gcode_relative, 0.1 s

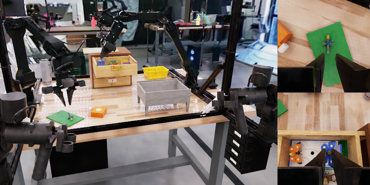R 63 60 211, 1 53 -85, 100 -2 0, 7. L -224 258 75, -23 -8 -97, -33 94 0, 18. Camera -1255 228 503, 90 -26 -36, -27 -96 0

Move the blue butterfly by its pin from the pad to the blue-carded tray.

T1 G91 G1 X-0.2 Y0.0 Z-2.0 A0.0 B0.0 C0.0 S5.0
T2 G91 G1 X0.0 Y0.0 Z0.0 A0.0 B0.0 C0.0 S18.5
